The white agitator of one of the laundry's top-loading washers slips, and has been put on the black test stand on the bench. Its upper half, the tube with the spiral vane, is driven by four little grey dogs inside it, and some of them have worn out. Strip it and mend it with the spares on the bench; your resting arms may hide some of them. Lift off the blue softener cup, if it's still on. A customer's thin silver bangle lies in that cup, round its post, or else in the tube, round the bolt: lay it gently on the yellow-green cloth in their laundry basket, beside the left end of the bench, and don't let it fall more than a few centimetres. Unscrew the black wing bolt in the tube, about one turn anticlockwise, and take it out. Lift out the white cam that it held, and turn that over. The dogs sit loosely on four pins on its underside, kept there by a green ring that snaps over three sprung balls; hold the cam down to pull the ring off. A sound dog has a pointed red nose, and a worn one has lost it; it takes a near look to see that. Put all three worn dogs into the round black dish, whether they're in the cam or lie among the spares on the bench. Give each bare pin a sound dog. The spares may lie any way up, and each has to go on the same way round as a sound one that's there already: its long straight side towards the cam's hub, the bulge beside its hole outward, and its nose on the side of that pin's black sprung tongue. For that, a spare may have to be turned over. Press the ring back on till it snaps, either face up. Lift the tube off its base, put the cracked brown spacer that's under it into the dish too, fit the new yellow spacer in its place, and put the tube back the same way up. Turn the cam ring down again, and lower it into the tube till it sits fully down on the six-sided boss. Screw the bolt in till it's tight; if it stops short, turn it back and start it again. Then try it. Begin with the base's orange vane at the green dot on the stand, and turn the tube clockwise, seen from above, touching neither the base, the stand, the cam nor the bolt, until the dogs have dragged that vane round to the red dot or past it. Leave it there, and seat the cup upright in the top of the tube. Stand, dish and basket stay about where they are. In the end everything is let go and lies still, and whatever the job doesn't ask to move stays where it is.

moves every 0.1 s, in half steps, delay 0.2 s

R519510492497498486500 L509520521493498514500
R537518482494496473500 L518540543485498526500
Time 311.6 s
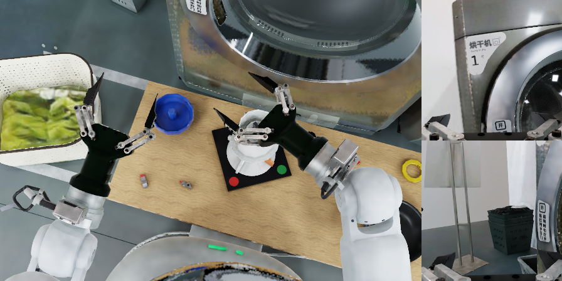C571 R507679337425502566566503575097e578712205 L465664333535471589594513467097e417686178

R532510487497498478500 L515518530491500516500e435508547
R531510485497496478500 L515518530492500518500e420504554
R538520477492494471500e588454509 L525542540484502530500
R532510487495498479500e577458506 L516522527492500518500
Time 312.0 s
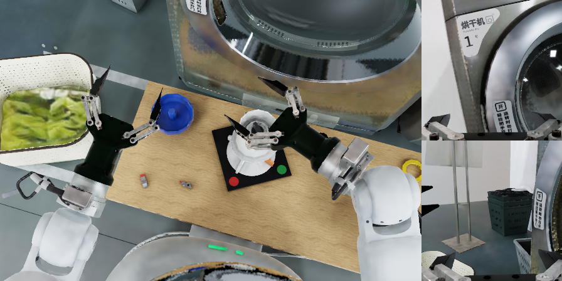C571 R512682334424514564564497577097e586709206 L467670340537484592592523467097e411689185

R531516485497496476500 L516520525492502518500
R538524477492492471500 L518542535484502528500e460518568
R550522477493490467500 L521540538485506532500e451518586
R550524477492490465500e589420515 L522542534485508532500
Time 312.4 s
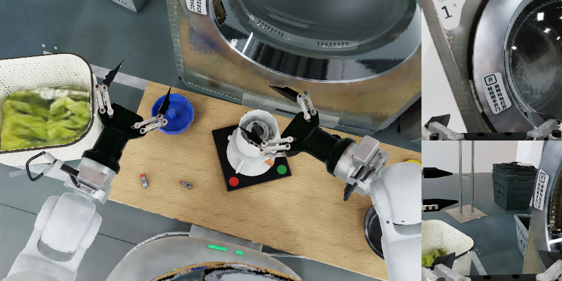C571 R518685330426530560560491579097e600700208 L471678346539500592586535464097e403692196

R550526477490488465500e590410517 L519546531483508532500
R554528474490488465500 L518546527483508532500
R554530474489488468500 L515542523485510532500
R554530474487486468500e565398516 L514542519485512532500
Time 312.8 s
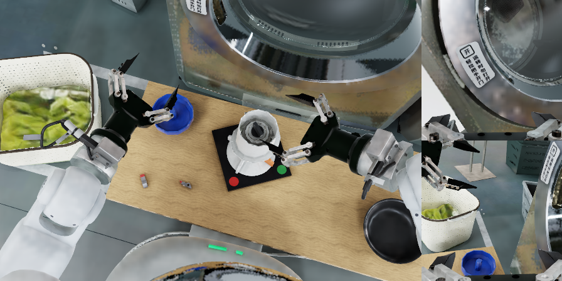C571 R528689326431550552550482585097e616685212 L474689353540522589574549454097e395695213

R554530476487486468500e552408521 L511542514483514532500
R556532475487486468500 L513540512482516531500
R552530474487484470500 L506538509480512529500e657604527
R552528476486484472500 L508540507478514529500e611566558
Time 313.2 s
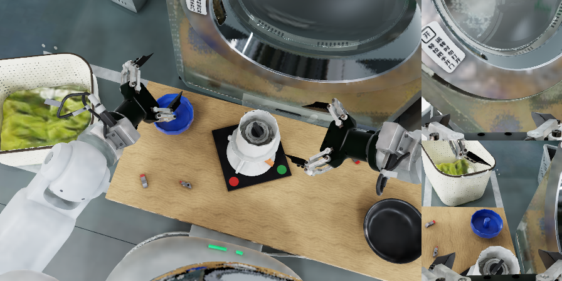C571 R538693320439568540537479591097e628668216 L477698356542542581555559441097e392696230

R552526476486484472500 L505536503478518529500e542524581
R550526477486482474500e516444527 L506528501481518525500
R548524477484482475500e514442528 L503528495483520526500
R554530474482482473500 L502528491481522527500
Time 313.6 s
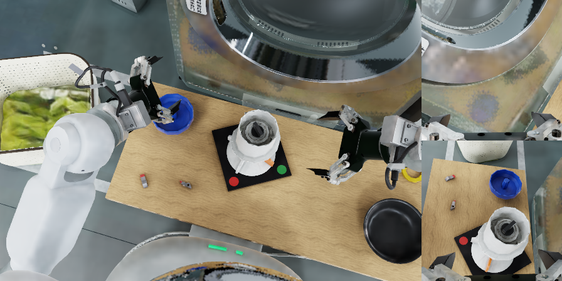C571 R548698315450582526521482596097e631659222 L478706356540562568535558427097e409707240

R550528475484480475500 L501522487481524525500e476472579
R546524476483480479500 L499518488482524522500e476466575
R544524478483480479500e507430531 L499516484482524520500
R548526477483480477500 L498512480480524521500
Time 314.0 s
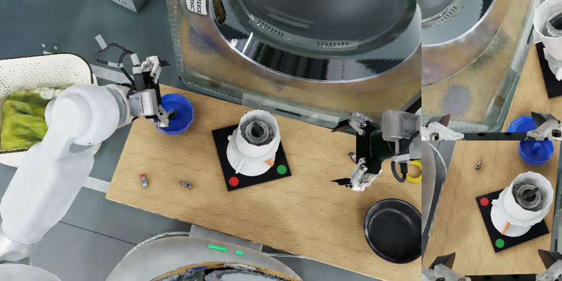C571 R559703310464593510504490599097e633650228 L479712353537577552512551415097e401700257

R535522480486488485500 L493508479480526521500e421390589
R512514489493498495500 L489506478480526521500
R499506496e502470502 L489502478480526519500
Re502464500 L491498475479528517500
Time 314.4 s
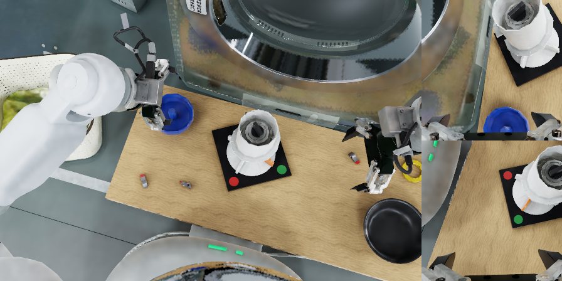C571 R566706307474597499493499600097e634638232 L479714347534588532488538408097e389683274

R507504496 L488494474481528514500
R503504495 L488490472480528513500
L488486474480526511500e489400545
Re500462502 L487484480483522508500e494410538
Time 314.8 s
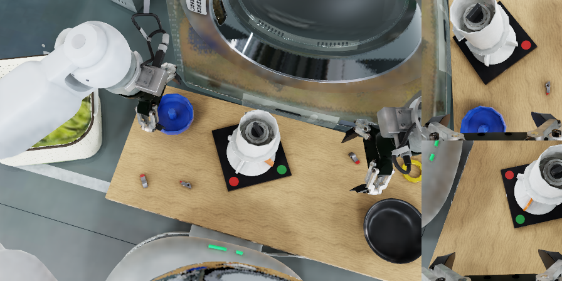C571 R566707307474597498493500600097e634634233 L478713341529595511466521409097e383663287

Re500456502 L487486488487518507500
R505506497 L492490490489514506500
L495490489491510504500
L496492491492510502500
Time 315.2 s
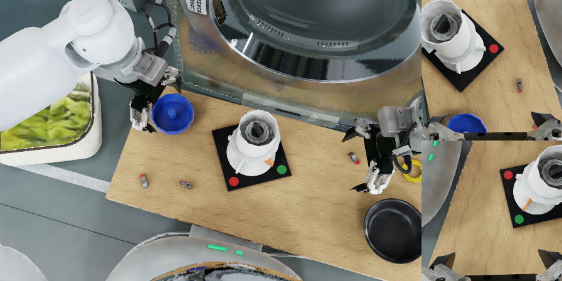C571 R566706307474597498493500600097e634630233 L477709336525597495451509413097e382647293

Re498462502 L496492491492510502500
Re498456502 L494490491493510504500
R505504497 L496490491495510503500
L497496497496504501500
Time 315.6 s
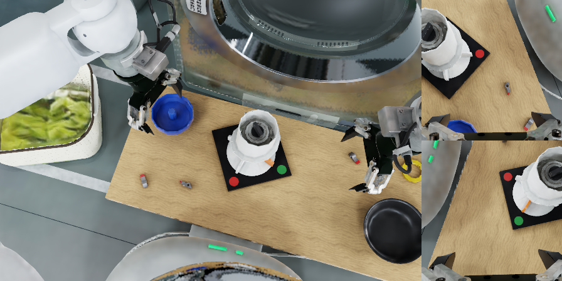C571 R566706307474596499493499600097e634627233 L476708333523597488444503417097e383640296

hold
hold
R498498502
hold
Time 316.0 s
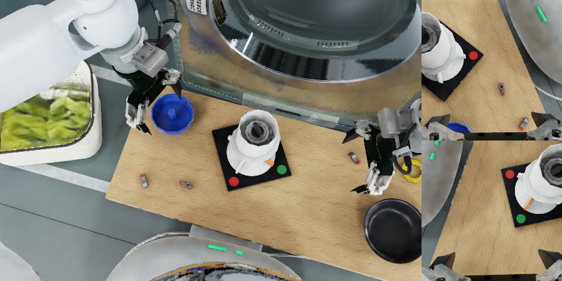C571 R566707306474597498493500600097e634626233 L475707333522596485442500418097e383637297

hold
hold
hold
hold
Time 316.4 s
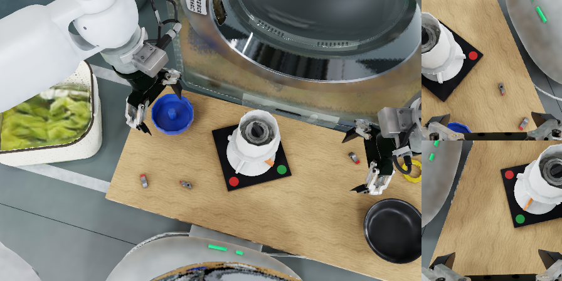C571 R566707307474597498493500600097e634625233 L475707333522596485442500418097e383637298

L527512502505506503460
L554524504507512505460
L570528503508516507467
L565528508508514507486e560482550
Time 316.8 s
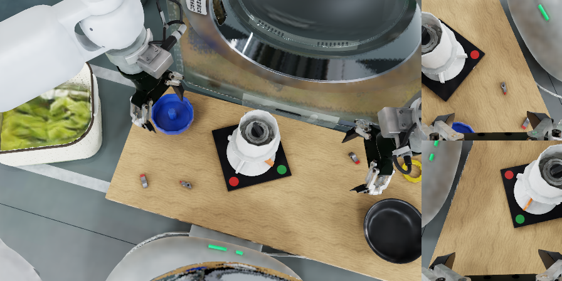C571 R566707307474597498493500600097e634625233 L479708333520597486440501420077e386637300

L567530508508514507495e562472550
L561528509508512507500
L563530507508512507500
L563530509508514507500
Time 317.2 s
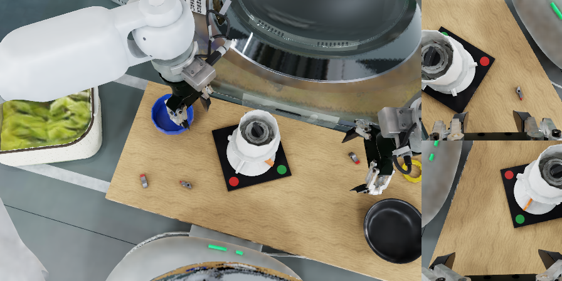C571 R566707307474597498493500600097e634625233 L493714334515598489431502427054e399635310

L565530508508514507500e578474540
L563530509508514507500e582464537
L560528511508514510500
L557528508506512509500
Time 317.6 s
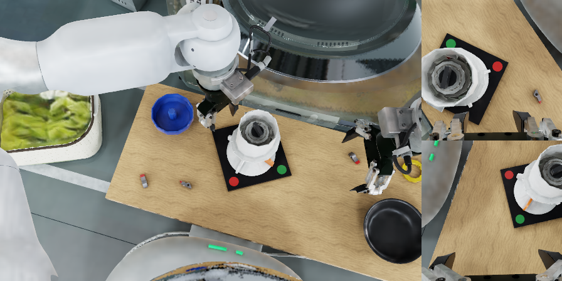C571 R566707307474597498493500600097e634625233 L507720335510599493424503435053e413633318

L536518506503506505500
L528516506503504503500e543472511
L528516506503506503500e547466510
L528512508505508505500
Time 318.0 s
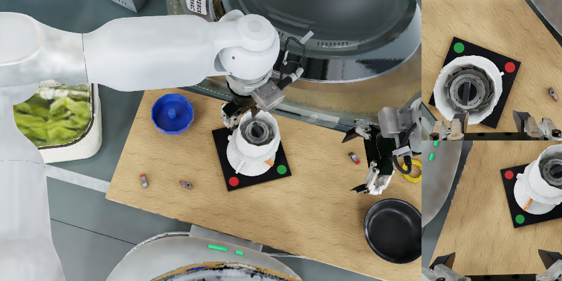C571 R566707307474597498493500600097e634625233 L517724337505600496420502440053e427631323

L522512507503504503500
L519510504502504502500
L515508503e527478502
L513510501500504502500e529472502
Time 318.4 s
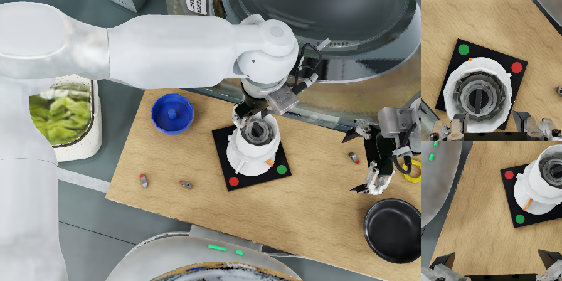C571 R566707307474597498493500600097e634625233 L522726338502600498417501444053e436627324

L511504506
L513506503502502502500
L513506503
L509504502e516488500
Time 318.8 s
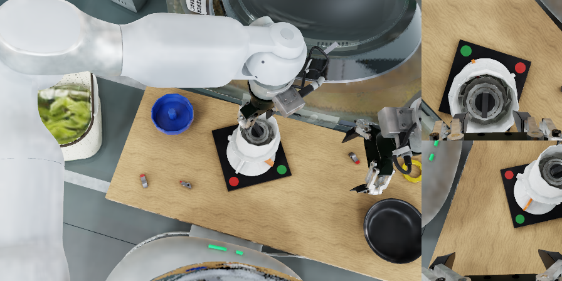C571 R566707307474597498493500600097e634625233 L525728338501600499416500446053e440624324

L502504502e510488500
hold
hold
hold
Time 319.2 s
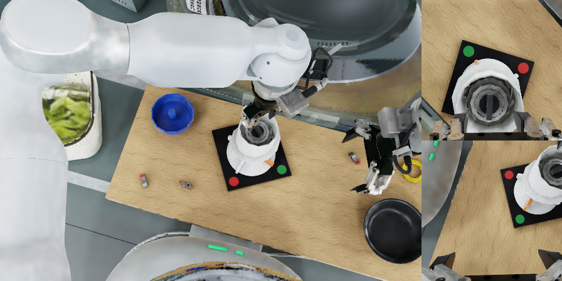C571 R566707307474597498493500600097e634625233 L526728338501600500416501446053e442623325

hold
L502520500
L502538500
L497544497
L498530498
L500522500
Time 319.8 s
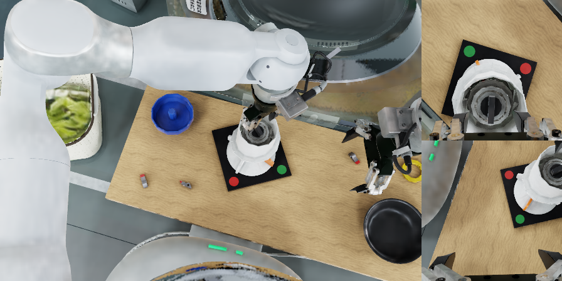C571 R566707307474597498493500600097e634625233 L526733338501600500416501446053e443624325

L500522500
L500522498
L500518498
L500512500
